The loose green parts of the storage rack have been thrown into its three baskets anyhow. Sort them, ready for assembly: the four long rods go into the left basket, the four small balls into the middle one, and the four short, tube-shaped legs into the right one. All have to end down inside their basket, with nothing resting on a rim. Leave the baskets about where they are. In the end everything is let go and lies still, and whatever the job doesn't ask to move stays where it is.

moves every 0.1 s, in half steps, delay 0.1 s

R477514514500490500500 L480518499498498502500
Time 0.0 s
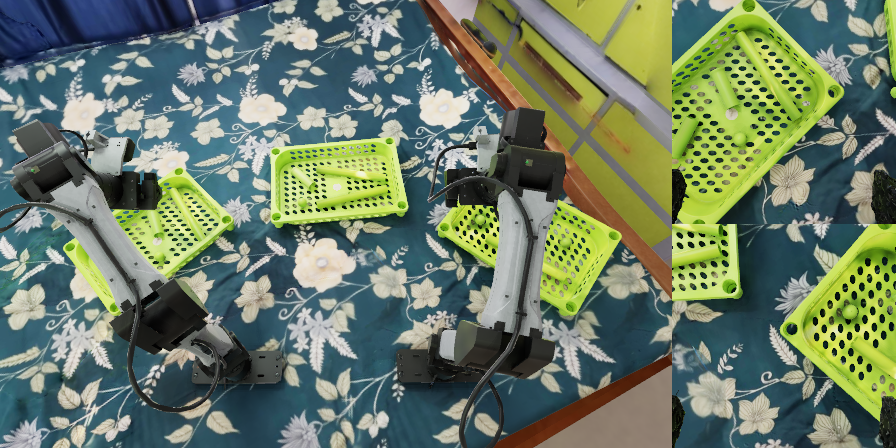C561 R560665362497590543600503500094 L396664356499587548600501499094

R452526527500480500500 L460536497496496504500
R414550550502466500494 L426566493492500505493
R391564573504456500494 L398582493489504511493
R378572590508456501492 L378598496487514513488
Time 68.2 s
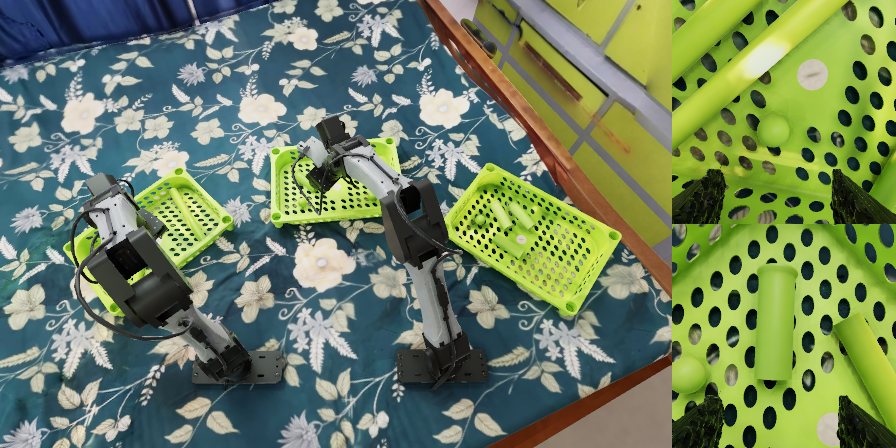C561 R478724409463587532564499577056 L380722354484598512554499584055

R469490510505498512500 L502518498496494500500
R469478510507498513500 L504510498
R471478510509496513500 L504510498
R471478508507496513500 L506510496
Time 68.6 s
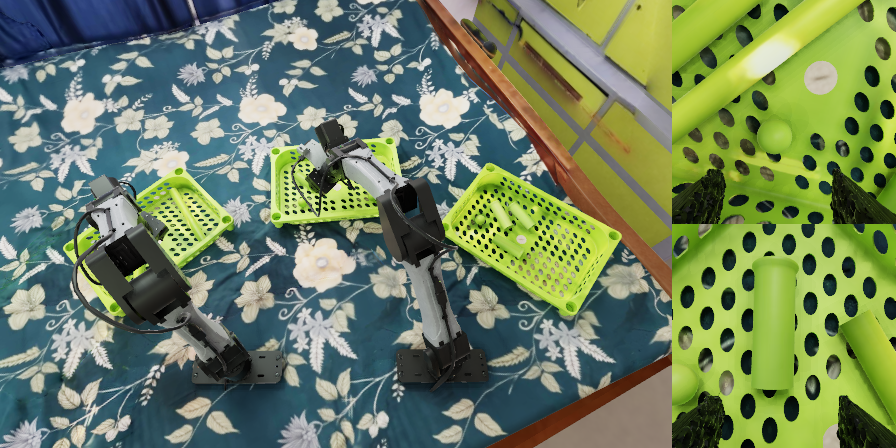C561 R478726409463588531565500576056 L380724354484598511550499587055

R471480508507496513500 L506510496
R474480506507496511500 L506510496494502500500
R474480506507496511500 L506510496494502500500
R474480506507496511500 L506510496494502500500
R474482506507496511500 L506510496494502500500
R474482506507496511500 L508510497494502500500
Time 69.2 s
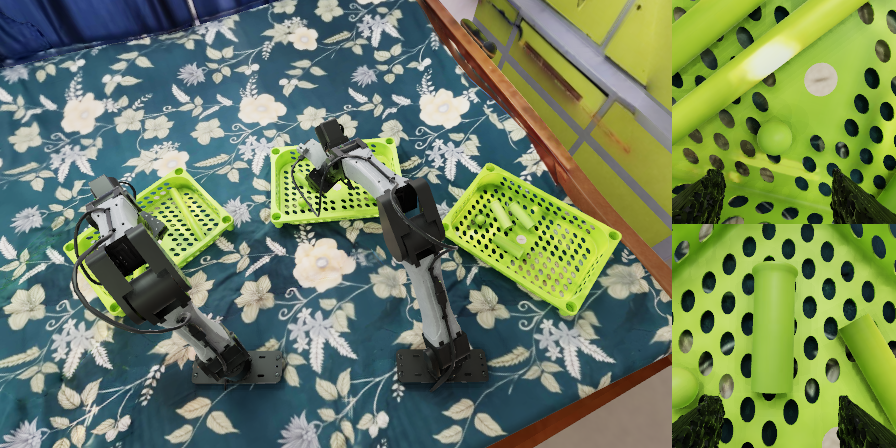C561 R477726409463587532565500576056 L380724354483598511549499587055

R474482506507496511500 L508510497
R474482504505496510500 L506508496
R476482504505496510500 L504508494
R478484503505496508500 L504508494
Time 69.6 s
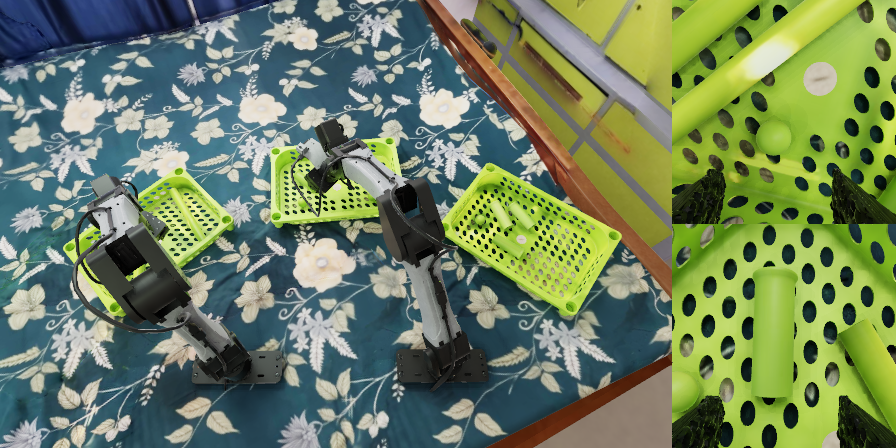C561 R477726410462587532565500576056 L380724354483598510550500587055

R480484505505498508500 L504508494
R482486503506498506500 L506508494
R482486503504498506500 L506508494
R484486503504498506500 L504508494
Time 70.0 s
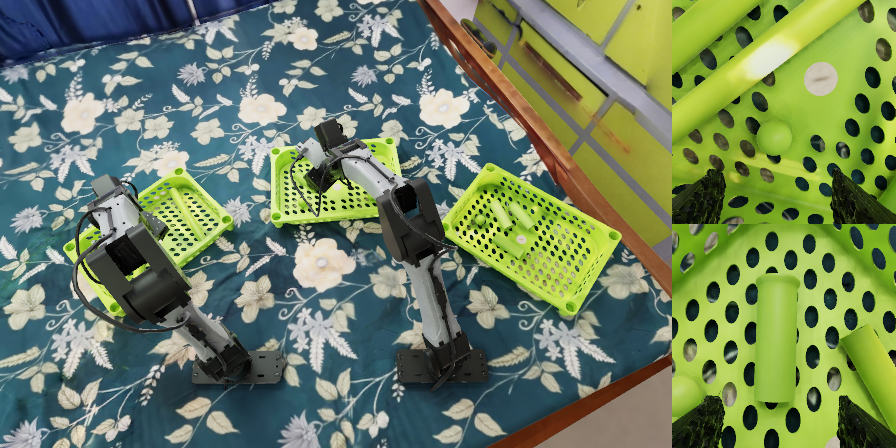C561 R476725410461586533565500576056 L380724354483598510550500587055

R486488503504498506500 L504506496
R486486503504498506500 L504506496
R486486503504498506500 L504506496
R486486503504498506500 L504506496
R486486503504498506500 L504504496
R486486503504498506500 L504504496
R486488503504498506500 L504504496
R488488503504498504500 L504504496
R492490501 L504504496
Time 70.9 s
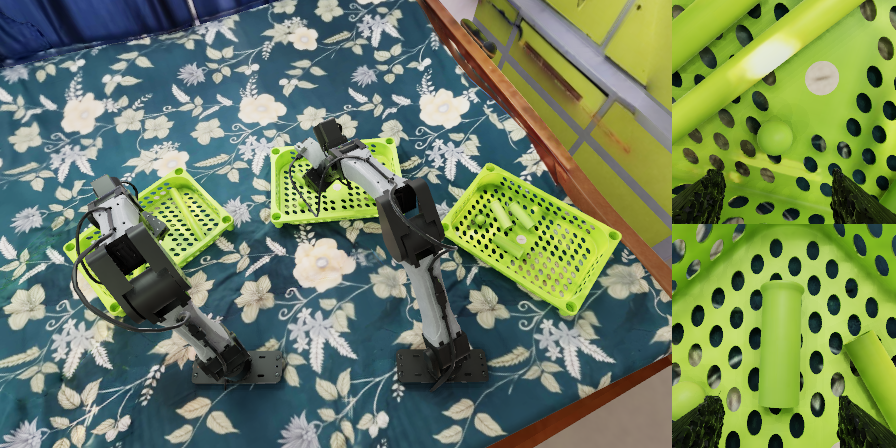C561 R475725410460585533564501577056 L380725354483598510550500587055

R496492502 L504504496
R498492502 L504504496
R498492502 L504504496
R498492502 L504502496
R498492502 L504502496
R498492502 L504502496
R498492502 L504502496
R498492502 L504502496
R498492502 L504502496
R498492502 L504502496
R498494502 L502502498
R498494502
R498494502
R487516515502502502500 L498528496500502500500
R476538530502506502500 L494556494500502502500
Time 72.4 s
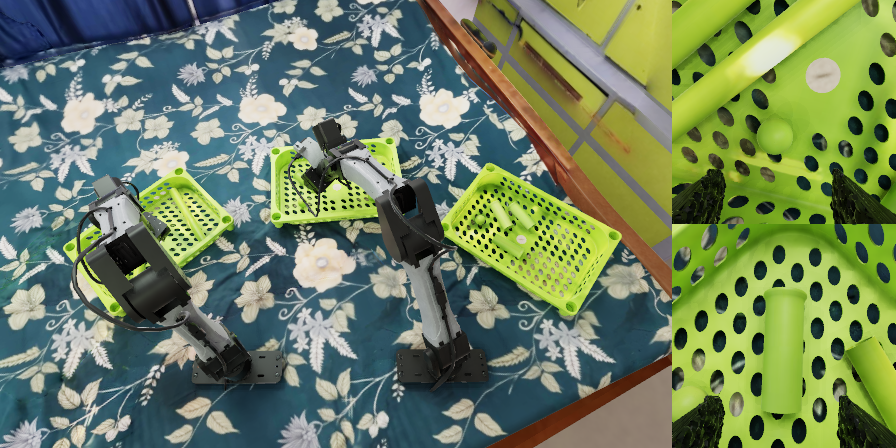C561 R474724410459585533564501577056 L381725354483598509550501586055

R470556536 L488570499
R470572532 L477564512506500506500
R483568519 L468540524509502509500
R489548517 L468524524511502511500
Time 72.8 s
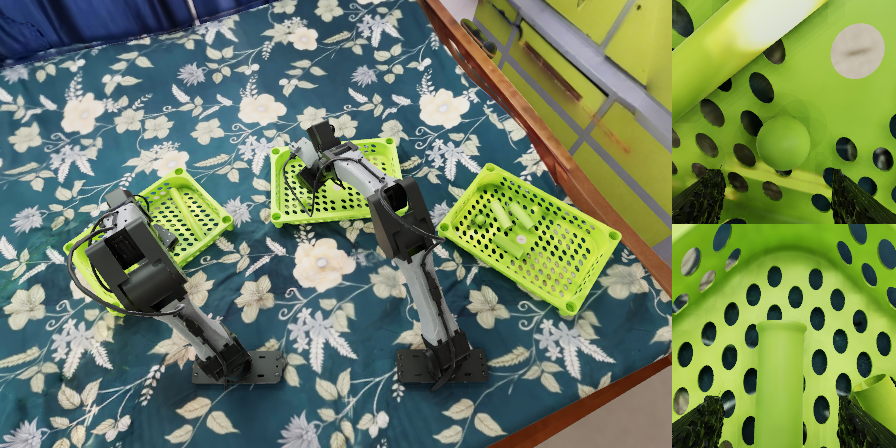C561 R469730414457584534565502576056 L383737351486599505550503586055

R495526516 L473508520509502509500
R499512514 L477502514507502509500
R501512510 L481498511506502506500
R504516506 L481496509506502506500
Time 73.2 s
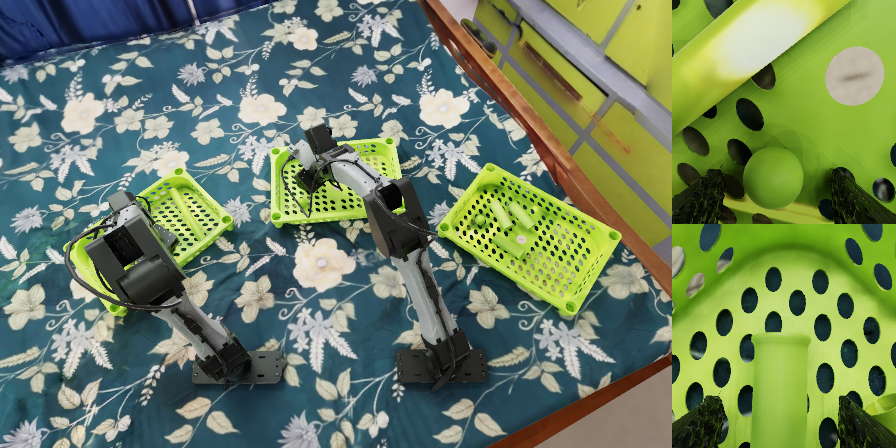C561 R468733416457583534565502576056 L381739353484599507550502587055

R504518504 L484498507506502504500
R504518504 L486498505504502504500
R504518504 L486498505
R504518504 L486498505
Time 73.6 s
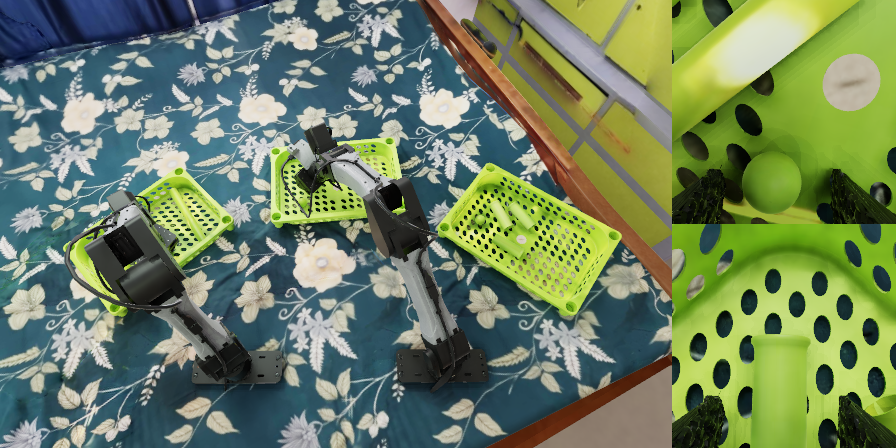C561 R468733416457583535565502576056 L381739354484598508550502587055

R506518504 L486498505
R506518504 L486498505
R506514504 L486496505
R506508504 L486496505504502504500
R504506504 L488496505
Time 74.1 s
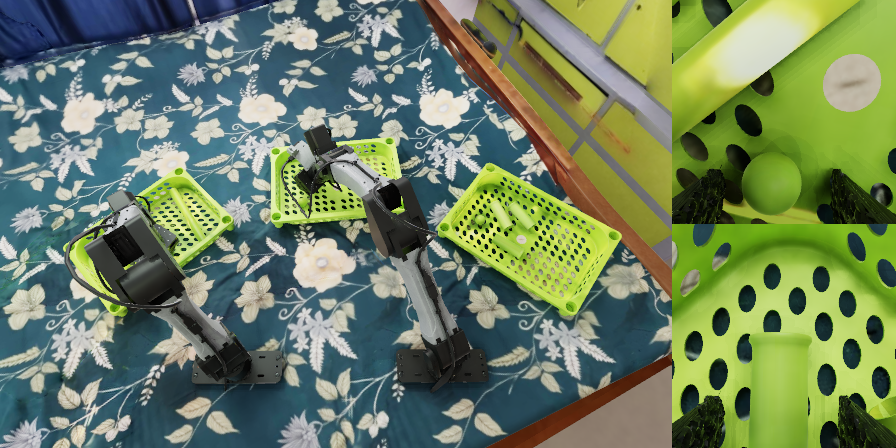C561 R468734416457584534565502576056 L381739354484598508550502587055

R504506504 L488496503
R506506504 L488496503
R504508502 L488496503
R506508502 L488498503
R506508502 L488496503
R506508502 L488496503
R506508502 L488498503
R506508502 L488498503
R504508502 L488496503
R504508502 L488498501
R502506500 L488498501
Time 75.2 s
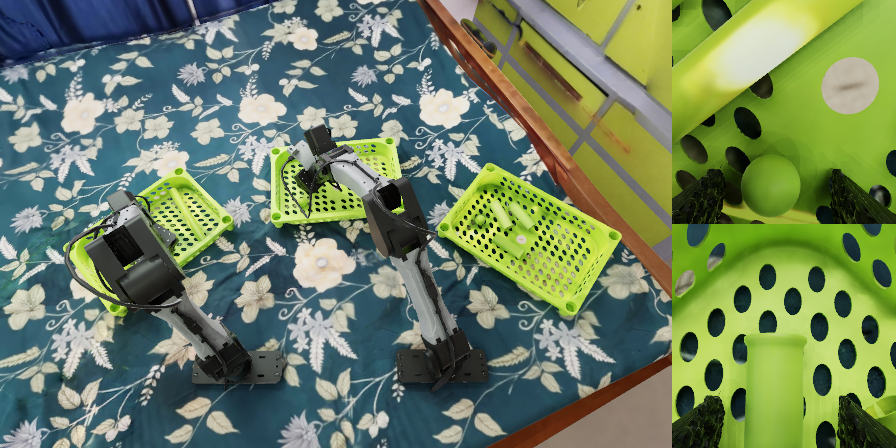C561 R468735416458584535566501575056 L380739354483598508550501587055

L488498501
L488498501
L488498501
L490498501
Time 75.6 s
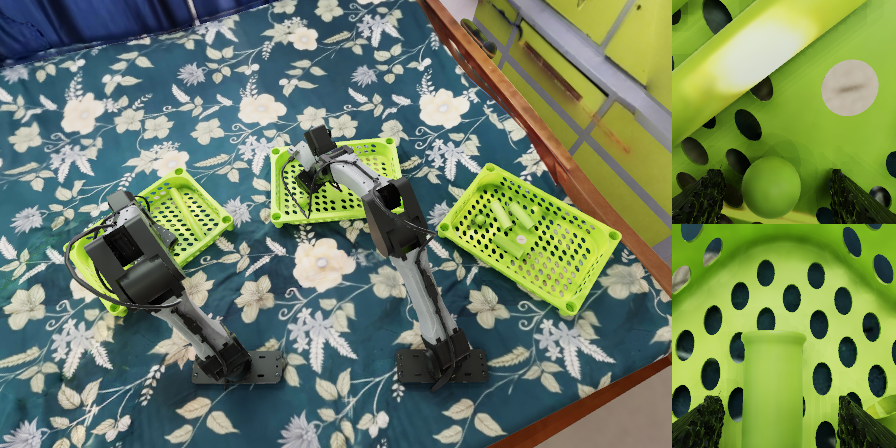C561 R468735416459584535566501575056 L380739354483598508550501586055

L494498502
hold
hold
hold
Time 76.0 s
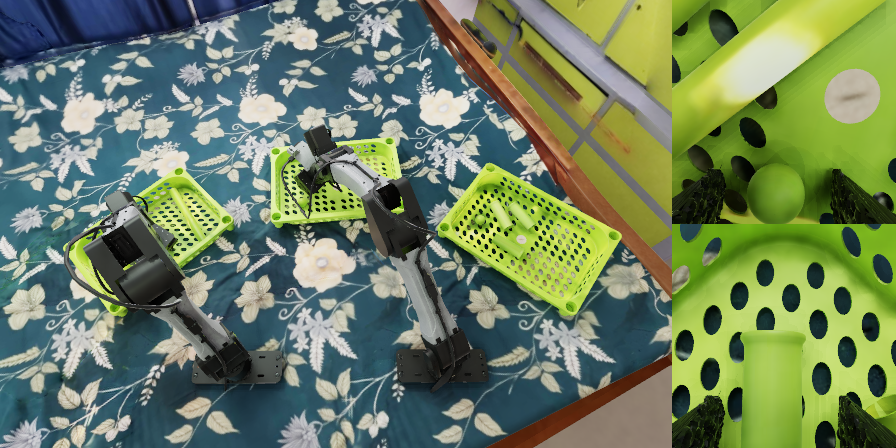C561 R468735416459584535566501575056 L379739354482598509551501586055

R500500500500498500460 L500498500500500500460
R500500500500498500460 L500498500500500500460
R500500500500498500462 L500500500500500500463
R500500500500498500475 L500500500500500500477
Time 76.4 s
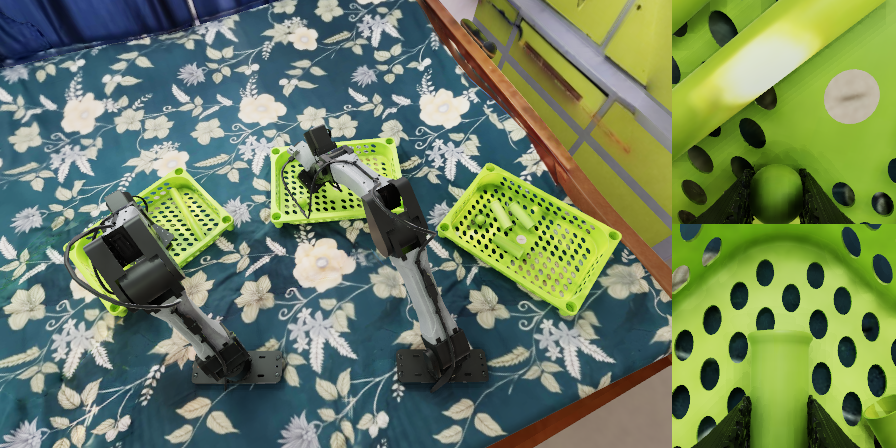C561 R468735416459584535566501575026 L379739354482598509551501586024

R500500500500498500475 L500498500500500500477
R500500500500498500475 L500500500500500500477
R498446502504498502490 L498466504504500502490
R498394506508498505490 L496432506508500507490
R506348498506500504490 L496400506508500507490
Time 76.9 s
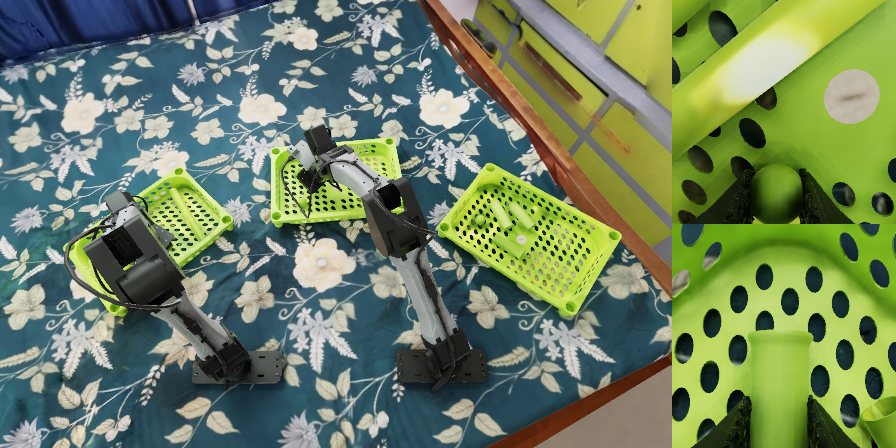C561 R468733417458584536566501575026 L379739354482598509551501586024

R519320485 L496368506508500507490
R565318460500498498490 L507346511508500505490
R606324441500496496490 L527346510504502502490
R645364424498494494490 L563370514500504498490
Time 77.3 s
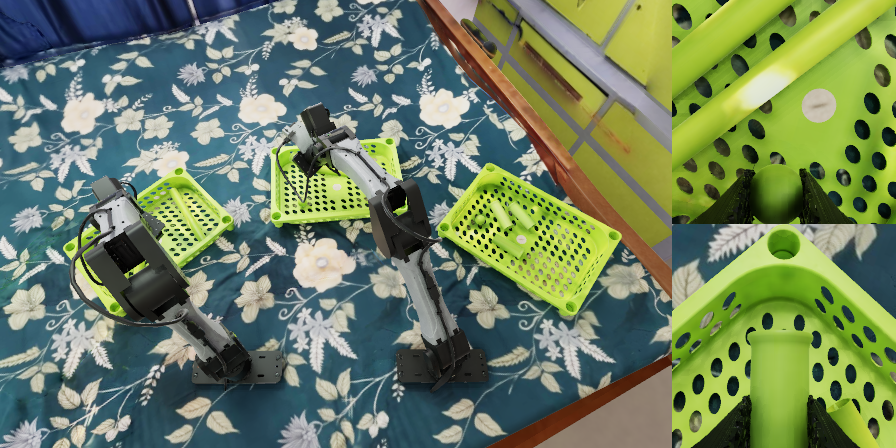C561 R468714418457582539565499576026 L376724357478597514551499586024

R672410417497494492490 L595390524498506496490
R678460412493492489490 L616418536498504494490
R668486409493488489490 L620434540
R659490406495484492490 L615458544500492496490
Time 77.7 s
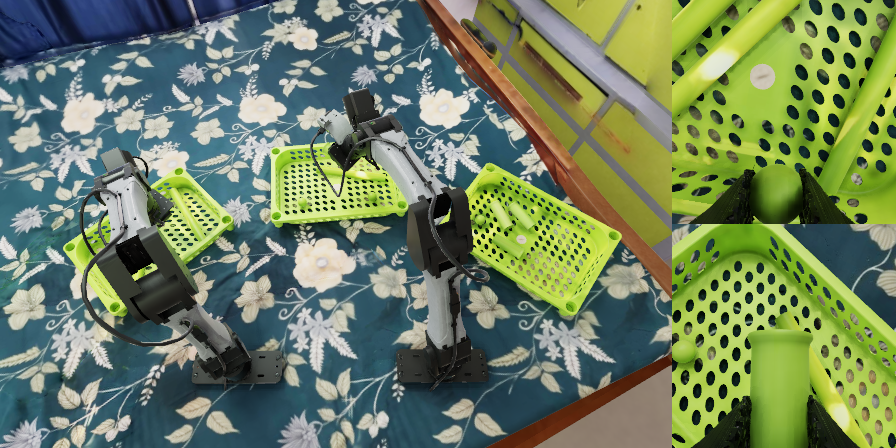C561 R494700410461583540566495575026 L388712364480597515557500582024

R655484406498482494490 L613476548498488496490
R653476406500482496490 L609482549500484498490
R651474404502482496490 L607486553502480498490
R645480401500482496490 L605488553504478498490
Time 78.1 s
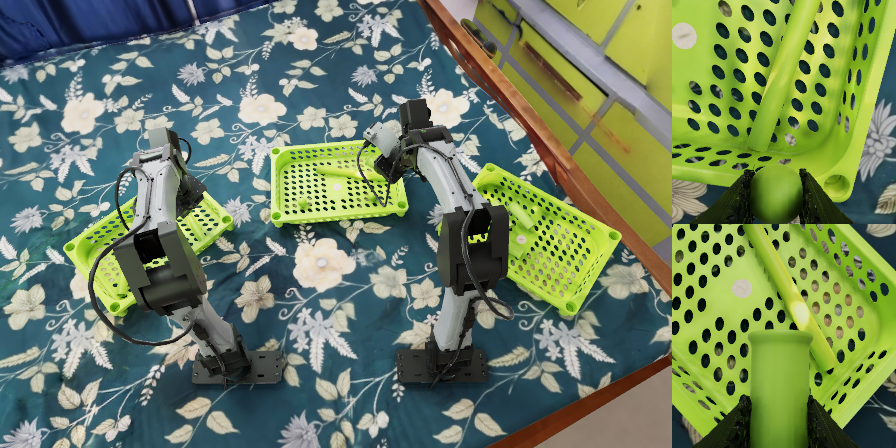C561 R521700401464585540565492576026 L407710374481597516559499581024

R641488397498484498490 L605486553506476500490
R637492393498486500490 L603484553508474501490
R634492391498488500490 L603484553508472501490
R630490390500490502490 L601484553508472501490
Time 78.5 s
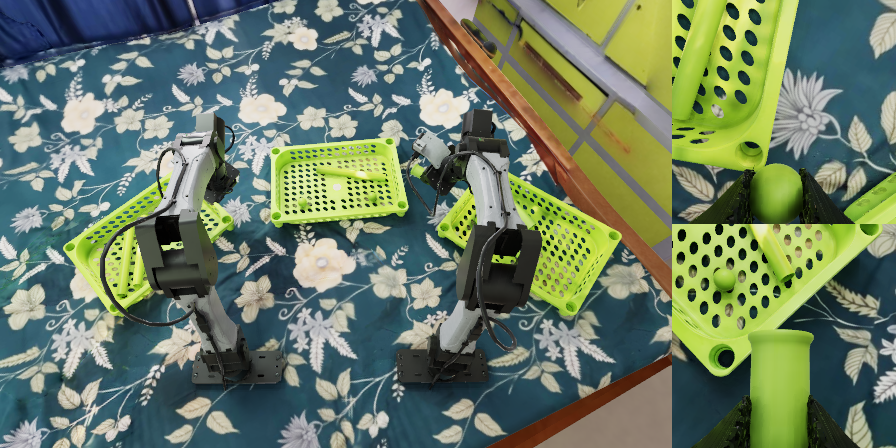C561 R549699392468585542564487575026 L424710385480596518555496583024

R624488392500492504490 L601486553506472500490
R619502394497494508490 L601492551506474498490
R615516397493498512490 L601496547506474498490
R611512401497500514490 L597508543504478500490
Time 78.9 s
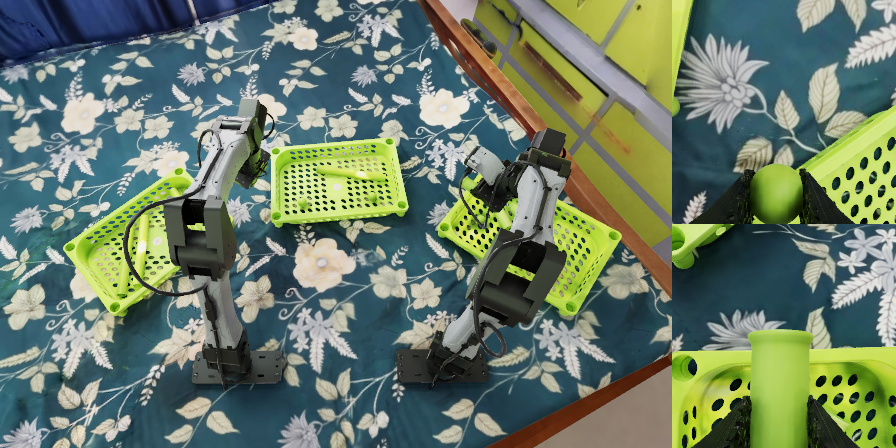C561 R577699381474585546567482572026 L442710397479595522549490586024

R610506409499502514490 L597516543504480500490
R612500415503506514490 L586538536502484500490
R610496421507508513490 L576556529500486502490
R601516425507510513490 L551570515500488502490
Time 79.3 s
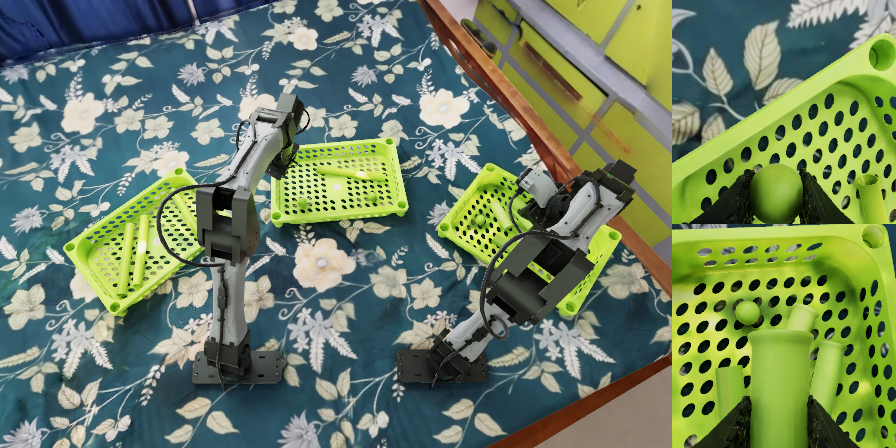C561 R603702370479585549573481565026 L458716406479595524545488588024

R595538428507510515490 L533574514502492502490
R562570444505508516490 L517566511506492500490
R537590462505508514490 L509566509506494500490
R505590484507502511490 L510560507506494500490
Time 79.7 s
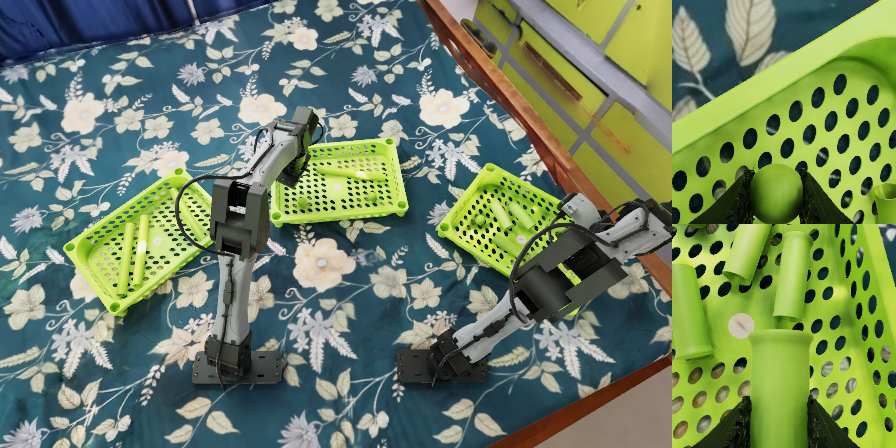C561 R624710359483584551580481557026 L462728406478595522544490589024

R484588495507498511490 L510552507504494500490
R480568499507498509490 L509538509504494500490
R480552499507498509490 L508528507504496500490
R478536499507498509490 L506524500
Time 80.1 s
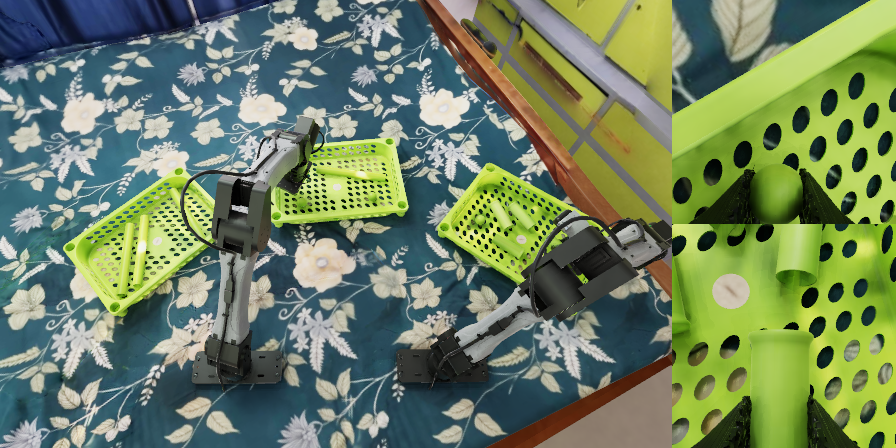C561 R626724358483584552580482557026 L462735407478595523544489589024

R476528496505500510490 L506524498
R472520494505500512490 L506518498
R470512492503500514490 L506512498
R468508492503500514490 L504512496
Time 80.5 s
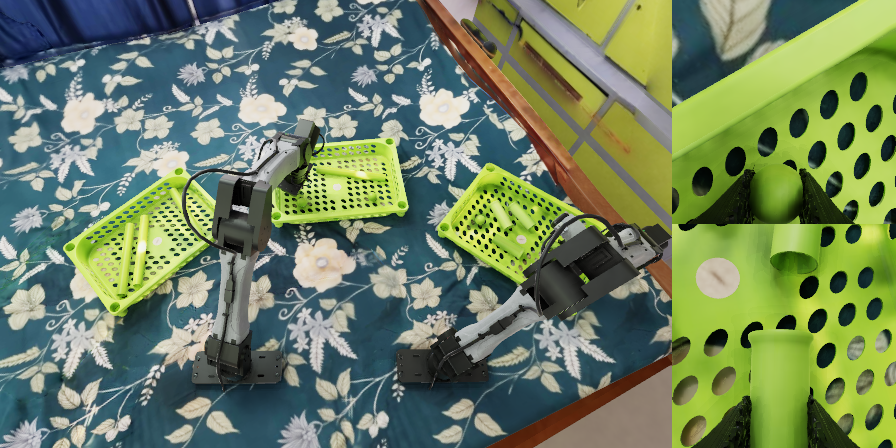C561 R627727358485584553580479556026 L463737408478595524544487589024

R466506492503500516490 L504510494
R465506490503500516490 L505512492
R463508489503500516490 L505512492
R463508489503500516490 L505512492
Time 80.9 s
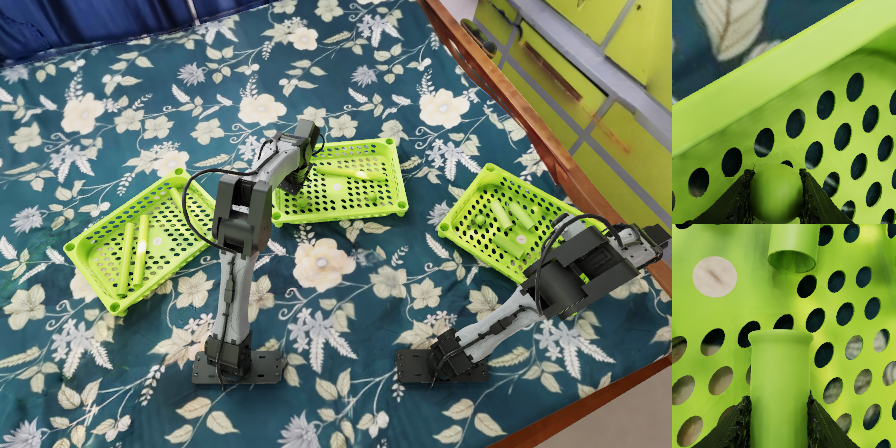C561 R627727359485583553580478556026 L463737408479595525543487589024

R463506489503500518490 L505510492
R465504490503500516490 L503510492
R465504490503500516490 L505510492
R465504490501500516490 L505510492
R465504490501500516490 L505510492
R465504490501500516490 L505510492
R465504490501500516521 L505510492498496504520
R465504490501500516521 L505510492498496502520
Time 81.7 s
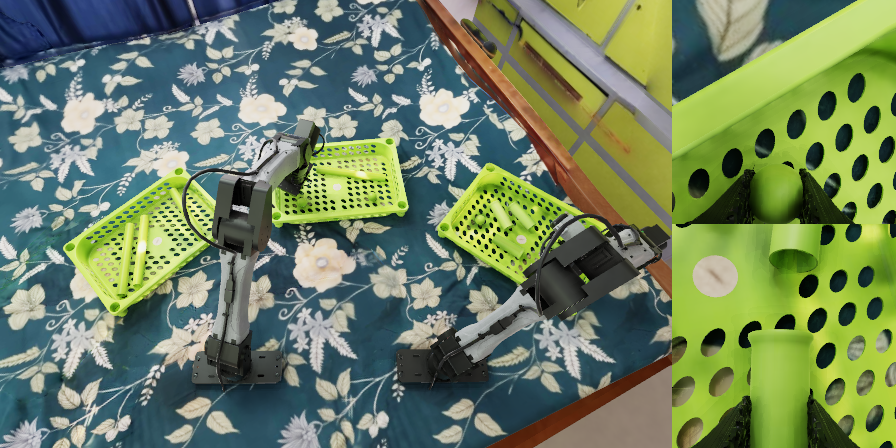C561 R627728359485583553580478556026 L463737408478594524543487589024

R465504490501500516518 L505506492498498502518
R468502492501500514500 L502502494
R476498492501500512500 L502502494
R482494495501500508500 L502502494
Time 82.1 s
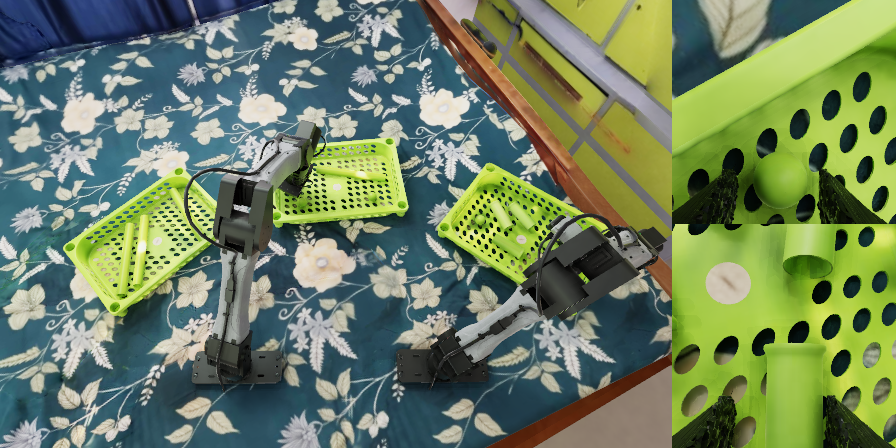C561 R625729358482582554580480556045 L463738408477594524543487590043

R486450495502500504500 L504458496502498500500
R486404495504498500500 L504416500508498499500
R455370513493484489500 L522376501513496487500
R429340535484468475500 L540338505518494475500
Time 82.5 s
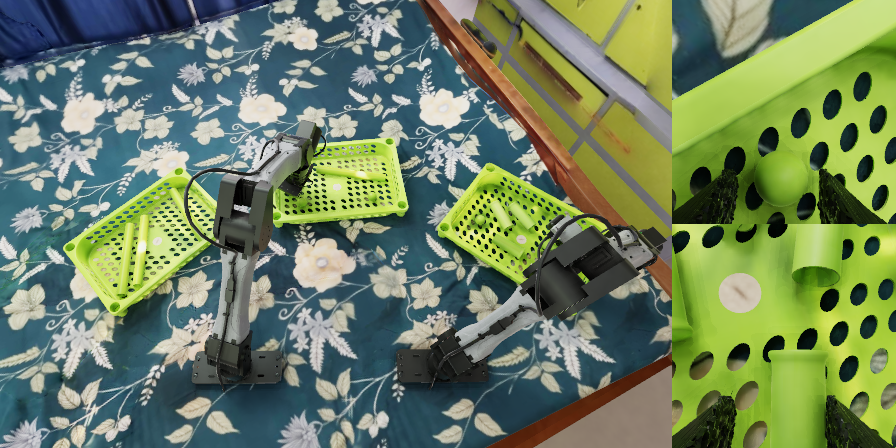C561 R624726358480582554580482557045 L463737408477594524542488590043

R388364555466448462505 L584334508525490452500
R360408559451434455505 L624344504529488432500
R355476544439432456506 L648410502517488423500
R370516531433432453500 L658466507509490420500
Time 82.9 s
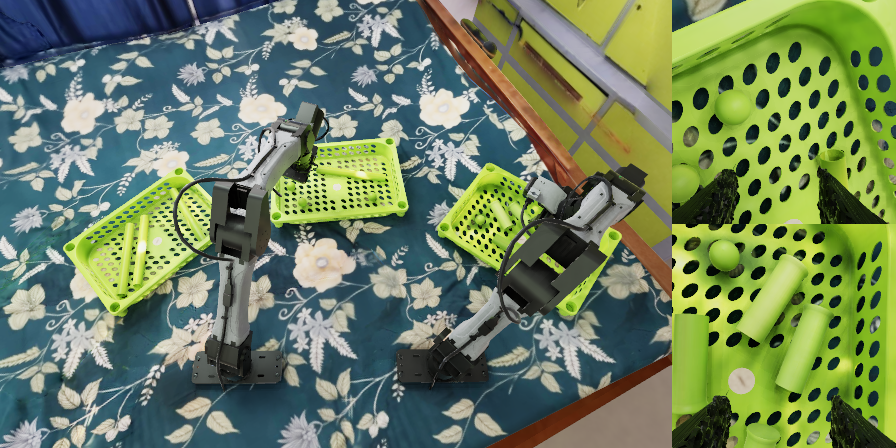C561 R606708372483590540556475579050 L473722410491594532534472590043

R404534520441444454500 L641498521505492428500
R431546517451454457500 L620512530504494438500
R468552500466472468500 L588526530501496456500
R495546492478484476500 L568532529502500470500
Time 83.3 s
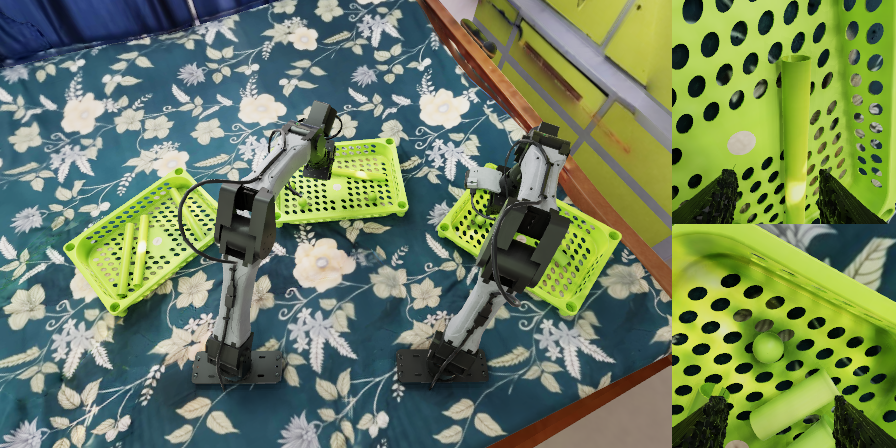C561 R585714380491599513523489597052 L490722412515592535520463591043

R515526487487494483500 L549512521503502478500
R521518487491498485500 L539488519505504482500
R521510491493498487500 L531474514507504484500
R518506493495498490500 L529472514507504486500
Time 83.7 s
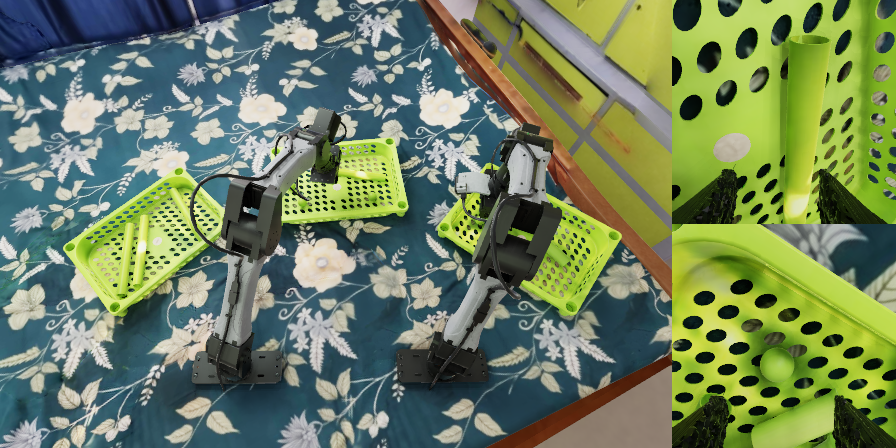C561 R583718379495600508518493598052 L494728414519592533516463592043

R517506491495500492500 L527472514507504486500
R516506493495500492500 L527472512507504486500
R515506493495500492500 L527472512507504486500
R515506493495500492500 L527472512505504486500
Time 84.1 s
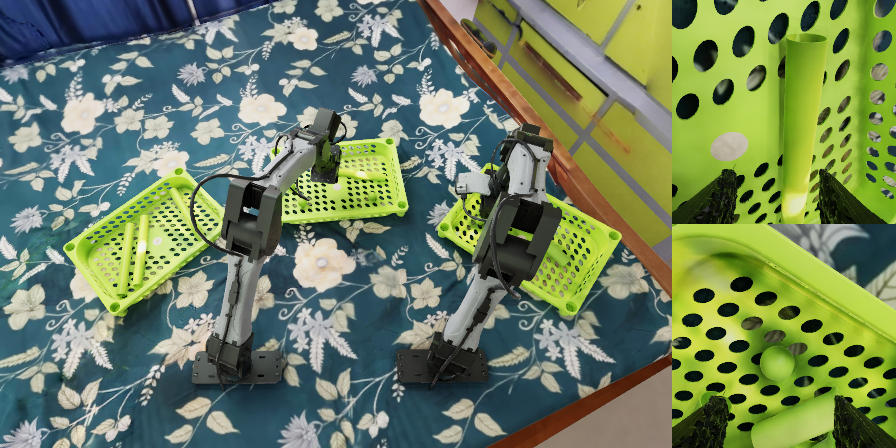C561 R584718379496600508518493598052 L494728414520592534516463591043

R515506493495500492500 L525474510505504488500
R516506493495500492500 L525474510505504488500
R516506493495500492500 L525474510505504488500
R515504493497500492500 L525474510505504488500
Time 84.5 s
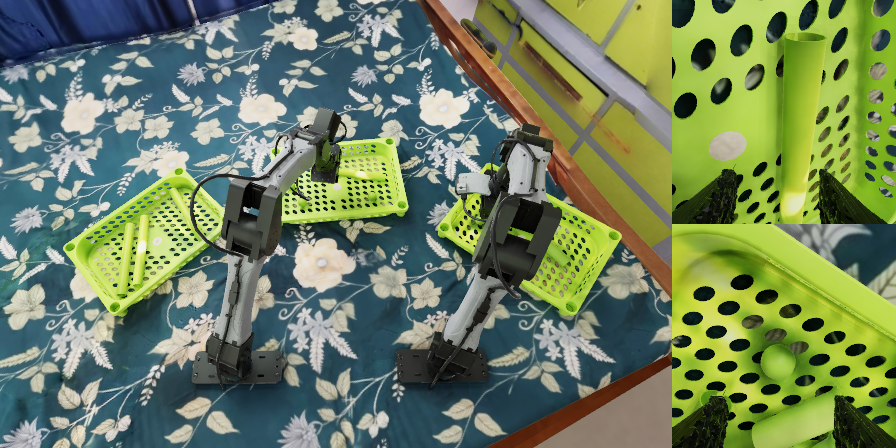C561 R584718379496600507518494598052 L494728414520592534516463591043

R510502495496498494500 L525474510505504488500
R510500495498498494500 L523476510505504488500
R510500495498500494500 L518484505503502492500
R510500495498500494500 L510492503
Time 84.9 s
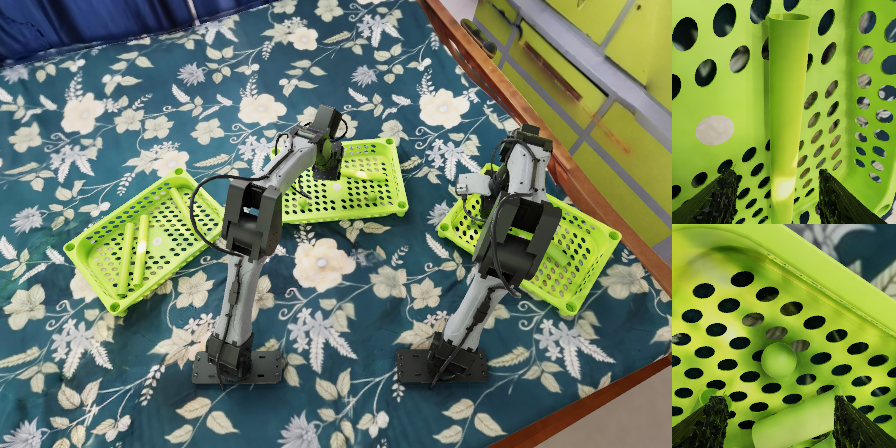C561 R584719379497600507518494598052 L496726415524591535516461591043

R508500495498500494500 L506494502
R508500495496500494500 L504496502
R509500493 L504496502
R511500493 L502496502
R511500493 L502496502
R508500495 L502496502
R508500495 L502496502
R508500495 L502496502
R511500493 L502496502
R511500493 L502496502
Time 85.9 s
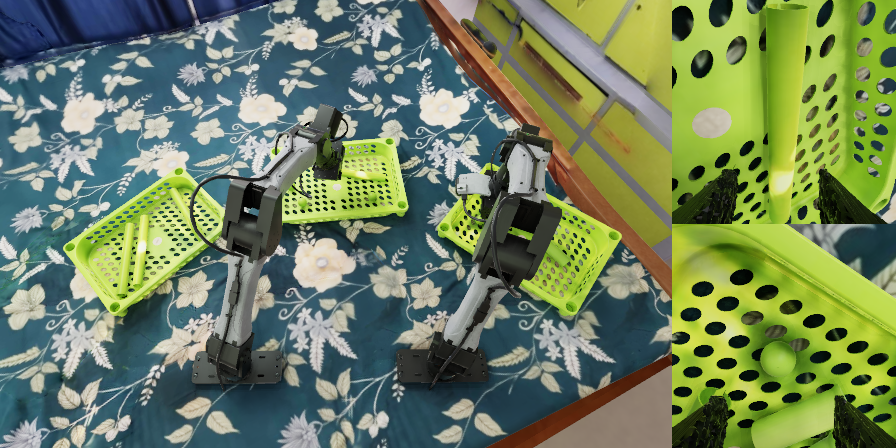C561 R585719379498600507518494598052 L497725415525590535515461591043

R508500495 L502496502
R506500494
R504500496
R504500494
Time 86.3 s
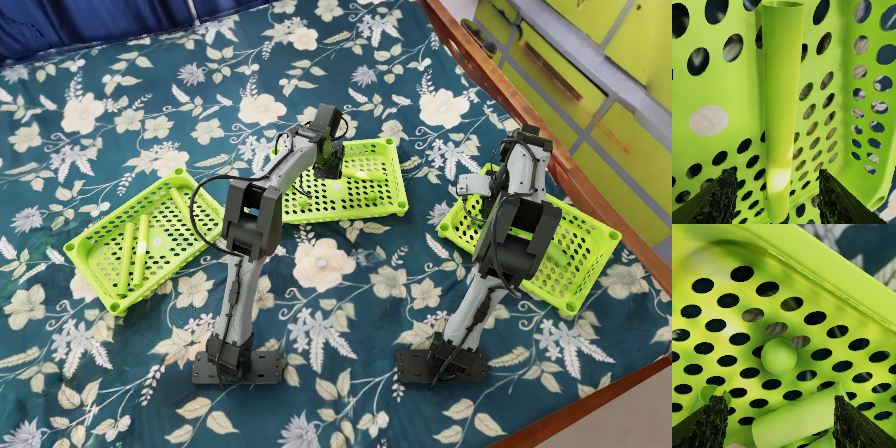C561 R585719379498600506518494598052 L497725415525590535515460591043

R504500494
R506500494
R506500494
R504500496
R504500496
R504500496
R504522496 L514516507501500508500
R504542498500500496500 L527532514501498514500
R502562500 L527552518499496518500
R504566506 L513568515495494520500
R505554514504500494500 L489566507493492520500
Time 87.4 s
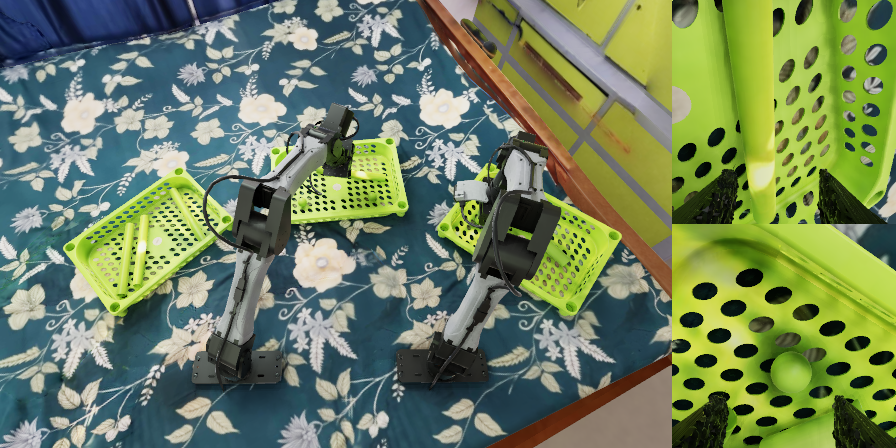C561 R585725377498600504518496598052 L505728419525589538517458589043

R505542516504500494500 L474554506493490516500
R505530514504500494500 L472538502495492514500
R503524512 L474528504497492512500
R499518508 L476520504497494510500
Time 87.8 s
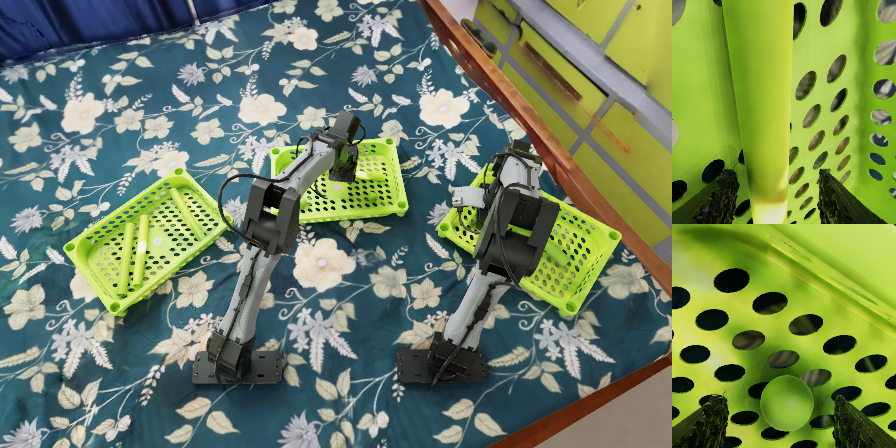C561 R586732378499600506518495598052 L506735420522591536518460590043

R498512506 L476516502497494510500
R498506504 L476514502497494510500
R498504502 L474512500497494510500
R496506500 L474514498497494510500
